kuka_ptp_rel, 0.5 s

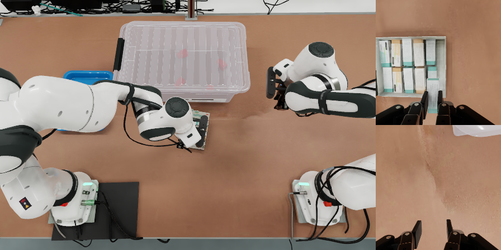R joints 26 -16 -1 -157 1 141 -57, 347 -359 152, 0 0 -100, 99 -13 0, 42. L joints -52 13 -16 -135 10 150 26, 207 47 89, 3 -4 -100, -98 19 -3, 18. Camera -82 21 1040, 35 1 -94, 0 -100 -1

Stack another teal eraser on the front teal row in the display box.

R: GRIP(41.7)
L: PTP_REL {A1 -1.54, A2 2.22, A3 0.79, A4 1.43, A5 2.22, A6 1.49, A7 -4.85}
L: GRIP(0.1)
